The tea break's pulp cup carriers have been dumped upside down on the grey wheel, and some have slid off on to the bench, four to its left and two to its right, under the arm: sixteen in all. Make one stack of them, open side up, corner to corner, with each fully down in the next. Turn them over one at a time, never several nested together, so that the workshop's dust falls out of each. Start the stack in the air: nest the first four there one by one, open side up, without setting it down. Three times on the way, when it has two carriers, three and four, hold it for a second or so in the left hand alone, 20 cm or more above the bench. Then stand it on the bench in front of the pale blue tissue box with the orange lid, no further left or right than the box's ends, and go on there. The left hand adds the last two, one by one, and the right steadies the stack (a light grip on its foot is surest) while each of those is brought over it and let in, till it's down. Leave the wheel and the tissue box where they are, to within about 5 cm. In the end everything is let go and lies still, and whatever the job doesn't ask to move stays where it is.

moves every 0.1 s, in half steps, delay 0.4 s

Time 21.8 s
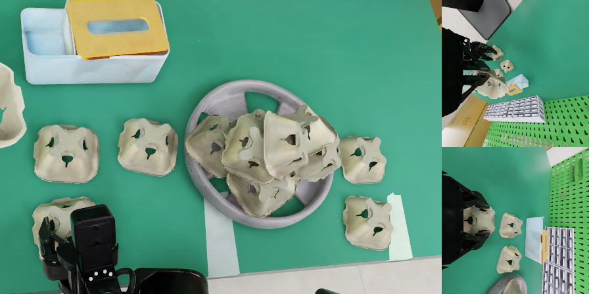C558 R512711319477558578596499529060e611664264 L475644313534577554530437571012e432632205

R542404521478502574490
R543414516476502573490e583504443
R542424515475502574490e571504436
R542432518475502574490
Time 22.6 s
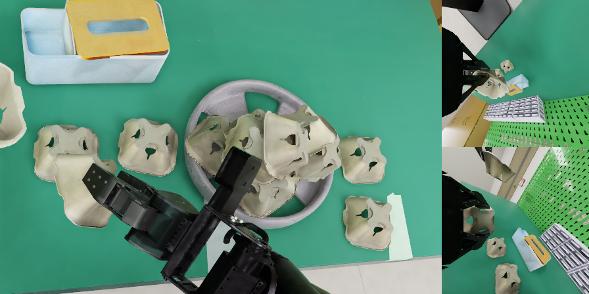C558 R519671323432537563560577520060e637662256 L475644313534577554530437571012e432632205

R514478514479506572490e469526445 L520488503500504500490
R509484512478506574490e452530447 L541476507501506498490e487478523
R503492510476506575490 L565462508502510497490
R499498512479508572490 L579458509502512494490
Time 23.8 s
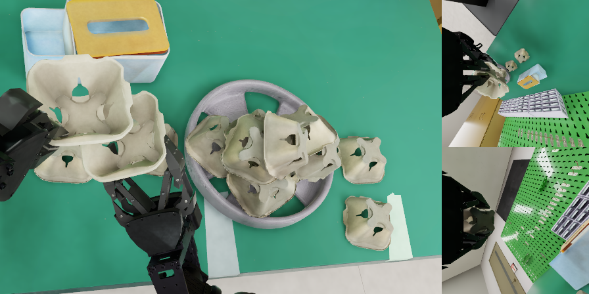C558 R525655329457448574414550485059e617672236 L503636317546573551534433566011e431630223

hold
hold
hold
hold
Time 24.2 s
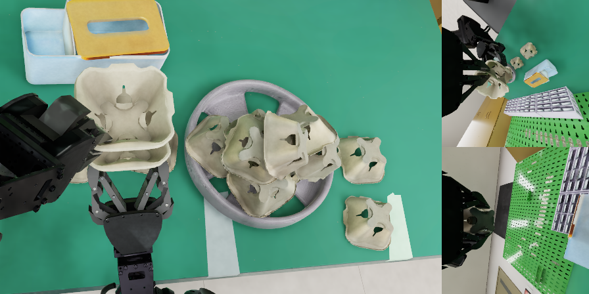C558 R523655330476444579403521485059e606671241 L512637317550571549535431564011e434634230

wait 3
L503516500
L504530498501500498490
L507536495
L504534495498498499490
L502526497
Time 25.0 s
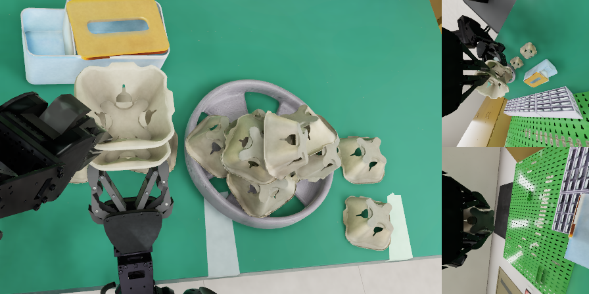C558 R523655330476444579403520485059e606671242 L512637318550571549535431564011e434634229

L504524495500500497490e508518486
L496508489501500498531e505512481
L488494483498500499531
L493516487500502503525
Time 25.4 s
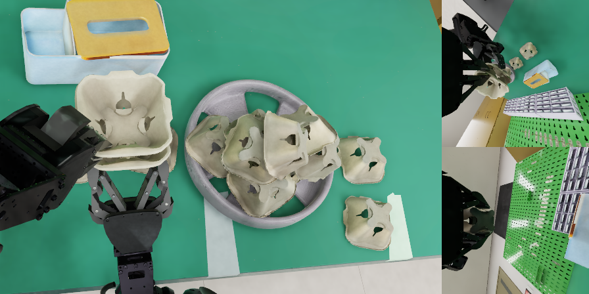C558 R523655330476444579403520485059e606671242 L513643318550570550534430563011e434635227

L501546493501502506508
L515546504
L520530516e520526523
L514510514500500500460
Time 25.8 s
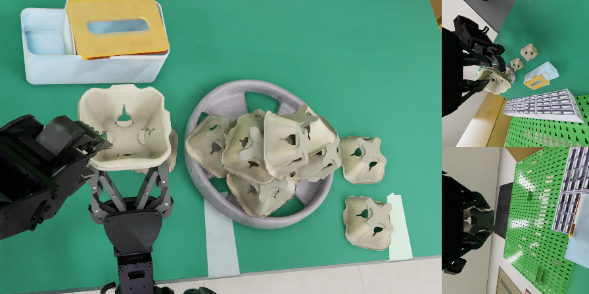C558 R523655330476444579403520485059e606671242 L512644316551570551534430563037e435637224

L508502503500500500460
L503500500500500500471
L501502498498500499485
L501502498498502499485
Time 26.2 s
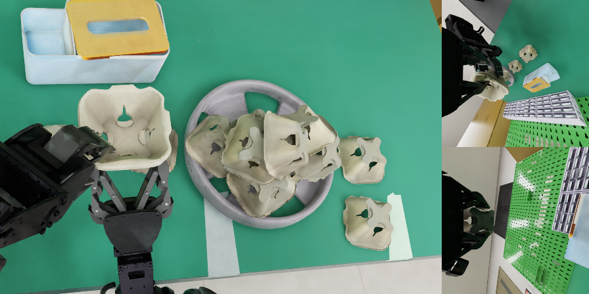C558 R523655330476444579403520485059e606671242 L514651318549571550536431563035e436639224

L501502498498502499485
hold
hold
hold
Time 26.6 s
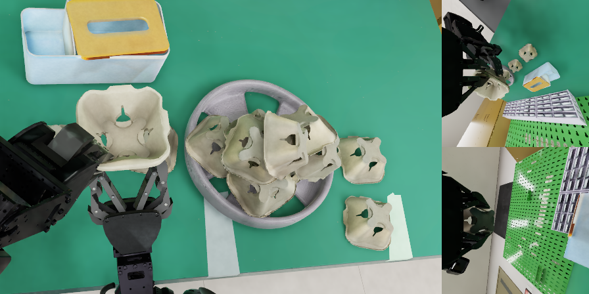C558 R523655330475444579403521484059e606671241 L515651318549571550535431563015e437640225

R500498500500500500527
R500498500500500500527
R503506490502500491520 L493476499
R505516481503498480506e553498516 L484448498502498501490
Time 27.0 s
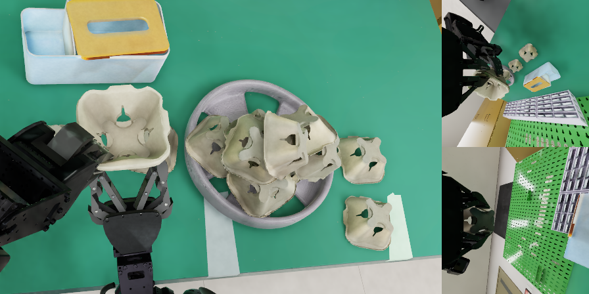C558 R523655330475444579403521485059e606671241 L515651318550571550535431563015e437640225

R511516483508496458500e588494521 L444442500503492505490
R506504487517492440500 L408456497502488507490
R512496491519492431500 L383480494500484510490
R513496493518492422500 L377492492500482510490
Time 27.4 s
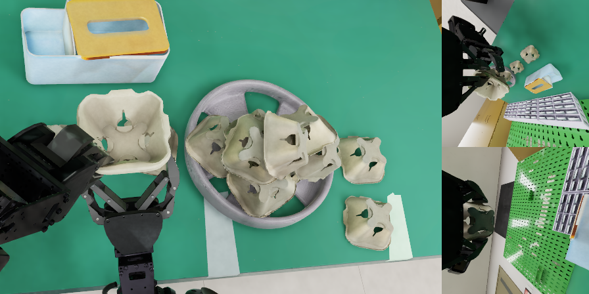C558 R523655329474444579404524485084e609671242 L514649317550572548536432564015e436639224

R517496495518492422500 L388500491498484509490e501502440
R515496497519492424500 L398504491498484506490e511520453
R516504505518494422500 L417502496499486504490
R517510511516496421500e558462530 L430500496499488504490
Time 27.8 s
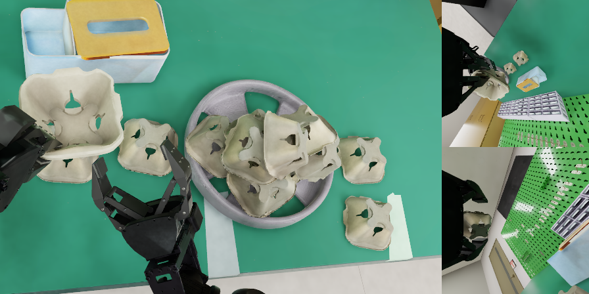C558 R524656327446454571426565486084e627669245 L497642315543574551534434567015e431632217

R519520518512496420500e544464535 L463498499500494503490
R523528526511500422500 L486498502
R526536535511502422500 L496498502
R522546537507502419500 L496496502
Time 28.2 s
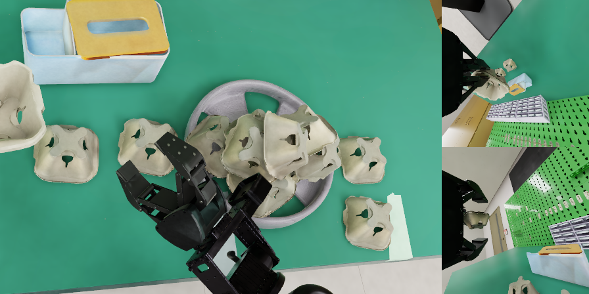C558 R526658328424485563476597494084e644661250 L478643313535577553531437571015e432632208

R524554547507504419500 L498496503
R525562555506506421500 L499496502e494488495
R526572561502508420500 Le494486495
R525574563502510420500
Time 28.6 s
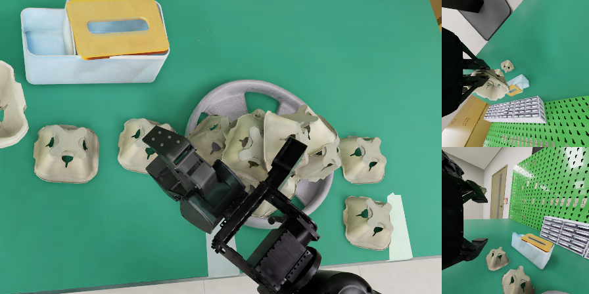C558 R531666333428527564535594499084e649655260 L475643313534577554530437572015e432632206

R525574565503510421500e416492558
R523576561502510423500e405494553
R522570553502510433500
R519560548501508440500
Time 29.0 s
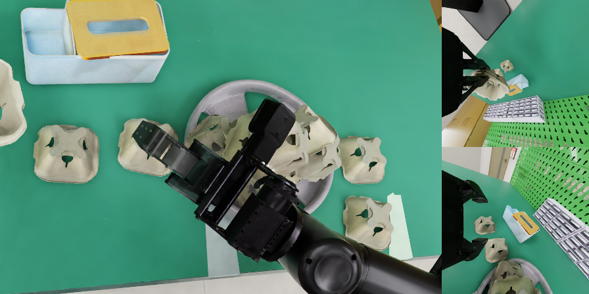C558 R537681343459561567582558498084e641650273 L475643313533577554530437571015e431631206

R511534529502506466500
R501510511500502490500
R504504501
R506504499
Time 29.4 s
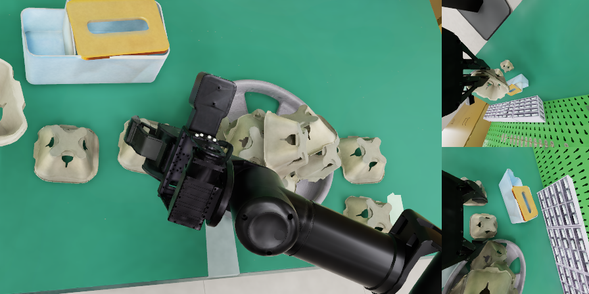C558 R543696355500572570599509492084e625648283 L475643313533577554530437571015e431631206

R504504501
R504504501
R504504501
hold
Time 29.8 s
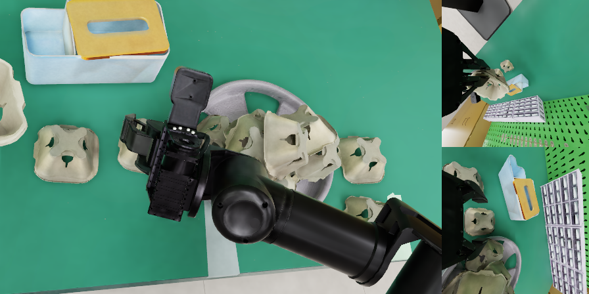C558 R543698357507571570600500490084e619647286 L475643313533577554530437571015e431631206

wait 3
R501516511518498499500
R500532523538498497500
R501564506524498496500
R496580492507498498500
R500562497
R499552494
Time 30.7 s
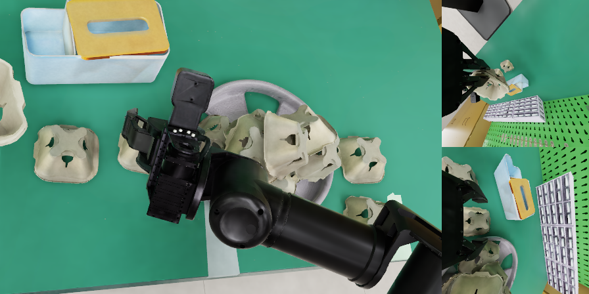C558 R544699361507563577600500490084e619648285 L475643313533577554530437571015e431631206

R495526496500500500463
R495508496500500500463
R494498498500500503472
R497500498499500502487
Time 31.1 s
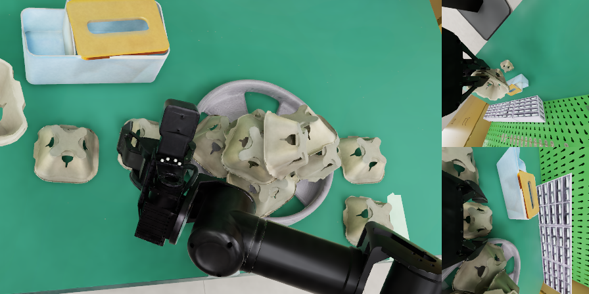C558 R544711361508557582600499491084e615652281 L475643313533577554530437571015e431631206

R497500498499500502487
R497498498500500500487
hold
hold
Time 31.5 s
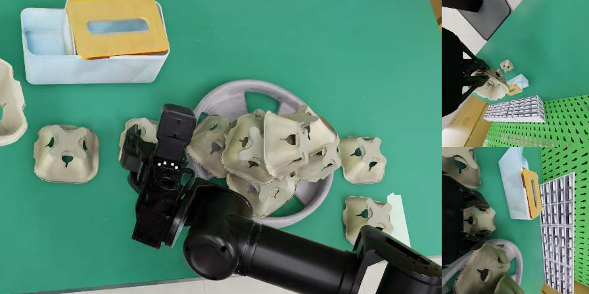C558 R544714361508557582600499491061e614653280 L475643313533577554530437571015e431631206

hold
hold
hold
hold
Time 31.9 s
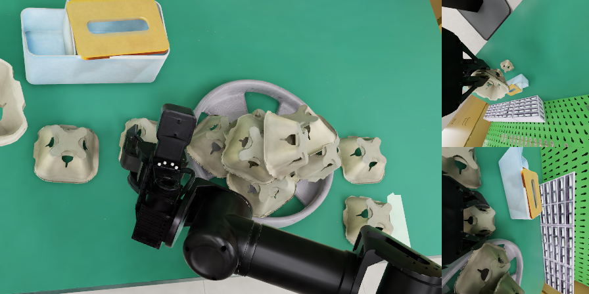C558 R544713361508557582600499491061e614653280 L475643313533577554530437571015e431631206

hold
R496474505
R493450509
R485410506500496516490
R482386496499494530490
R481382472496488553490
R478388450493484571490
R485408435491484577490e595522437
R485420432491484577490e581526426
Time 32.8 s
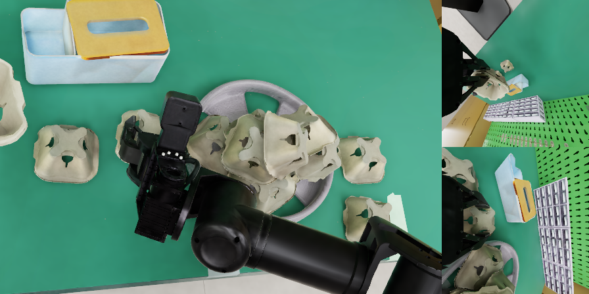C558 R541702360503559581600506493061e619651281 L475643313533577554530437571015e431631206

R488432432488486577490
R489434433488486577490
R489442440489488575490
R491450447489490575490
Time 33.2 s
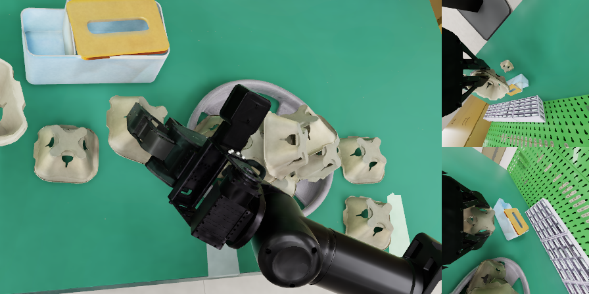C558 R534679350463554576584553503061e635651275 L475643313533577554530437571015e431631206

R491460457486494576490
R493468464486496576490e491536427
R489476471485498577490e472542429 L520490503500502497490
R490488480481500576490 L539478505501506496490
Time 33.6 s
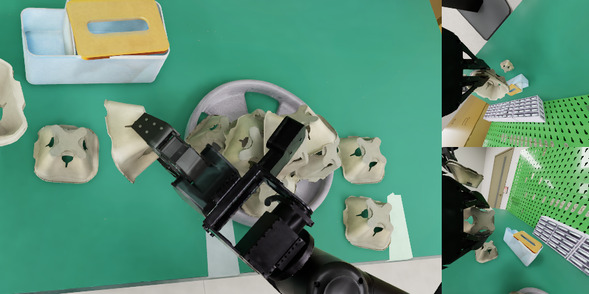C558 R529664336430527567540591505060e646656261 L475643313533577554530437571015e431631206

R492496491482504575490 L565464508502510497490
R491500498482506575490 L580456512504512495490
R489510504479508575490 L595464511504514495490
R488512509479508575490 L600476512502514494490e512522578
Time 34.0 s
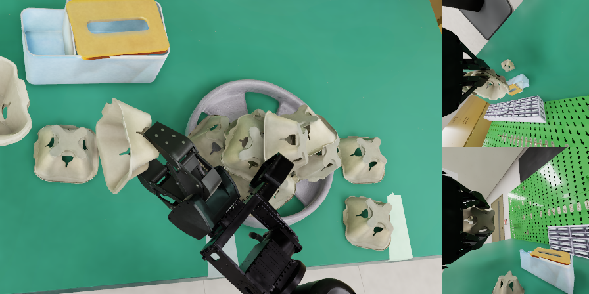C558 R527655329423489562483599497060e643662249 L477642314535577554530437571015e430629208

R488514509479508572490 L594494510502514494490e530556575
R487512510480508571490 L593502512505514491490
R485508509483506563490 L573508507502512494490
R485508509485504554490 L562510505501510496490
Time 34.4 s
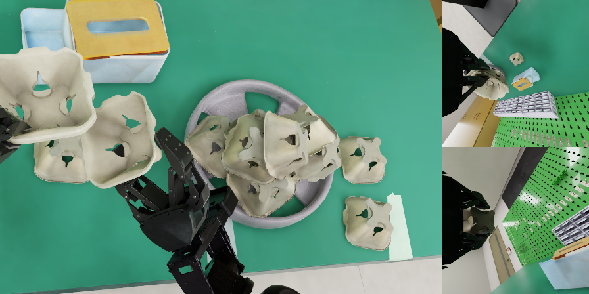C558 R525653328442457569432572488060e629669242 L493635316541575552532435569015e428624217

R492506507492502529490e463496524 L532506505
R493504502498500506490e494496521 L512502501
hold
hold
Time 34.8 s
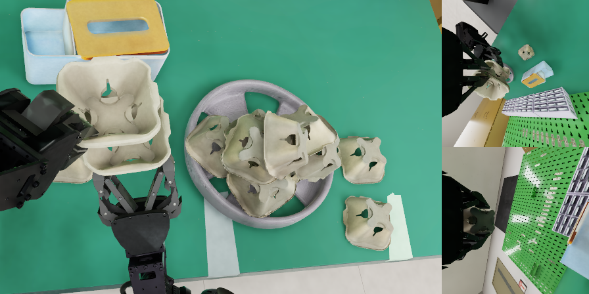C558 R524654330471444578405528485060e612671242 L510636318549572550534432565015e433633228

hold
hold
hold
hold
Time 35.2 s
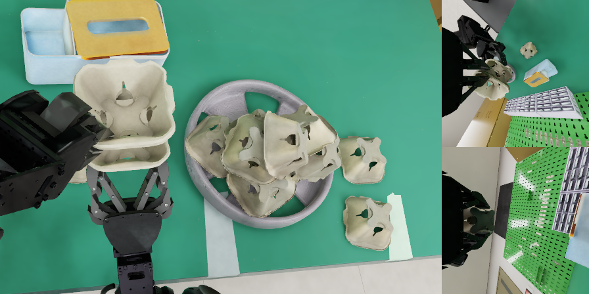C558 R523655330475444579403521485060e608671244 L512637318550571549535432564015e434634230

hold
L501514498503500500490
L501528498504500498490
L501534493502502497490
L499532494504500498490
L497526498e509520479
L501522493e512524484
L496506489500502497531
L487494484501500498531
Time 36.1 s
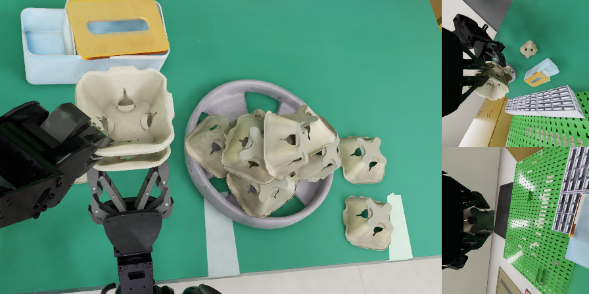C558 R523655330475444579403521485060e608671244 L513641318552569551534429561015e434635227

L493516489498498503526
L506546492491496505509
L519544505492498504500e518526516
L525524517e522526527
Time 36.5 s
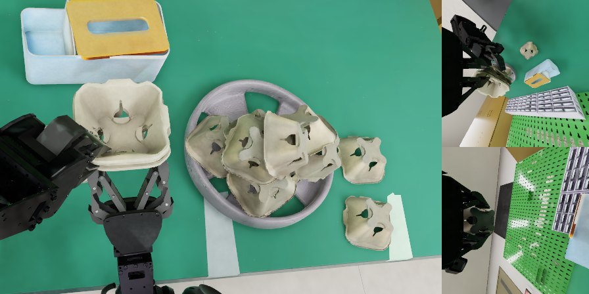C558 R523655330475444579403521485060e608671244 L512644316552568551534428561028e435638223

L517508514498502499460
L506502505498500499460
L502500501500500500466
L501502498500500500481
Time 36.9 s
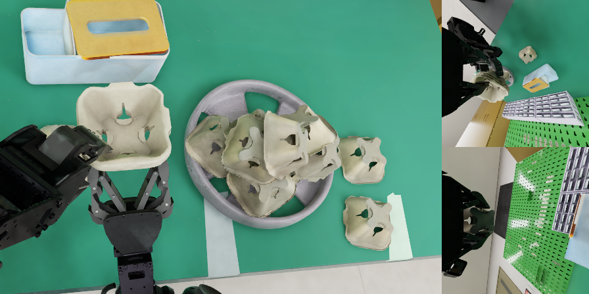C558 R523655330475444579403521485060e608671244 L513650317549571550535431564045e436639223

L501502498500500500482
L500502500500500500482
R500498500500500500527
R499498502500500500527
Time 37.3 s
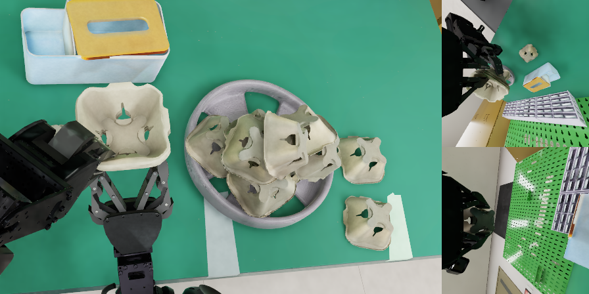C558 R523655330475444579403521485059e608671244 L515650318549571550535431564019e438641226

R502506491501500493520 L494476498
R506514482502498484506e543496516 L487450497
R511512483507496465500e575492521 L444444500502494504490
R504502488515494446500 L408456497502488507490
R511494493518494438500 L384480493500484510490
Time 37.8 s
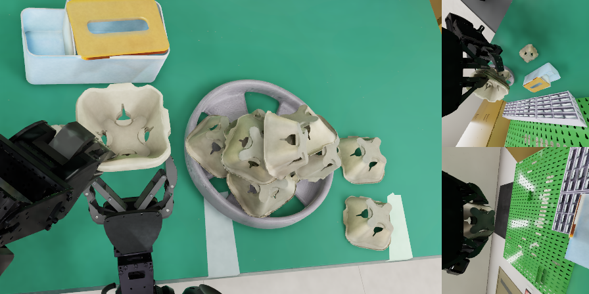C558 R523655330475444579404522485081e610671245 L515650318550572549535432564019e437640225

R512494494518492432500 L379496489498484509490
R515496497518492428500 L385504491498484509490
R514492496518492428500 L398506491497486508490e506510451
R510496500524492430500e570462524 L418504491498490506490e509514466
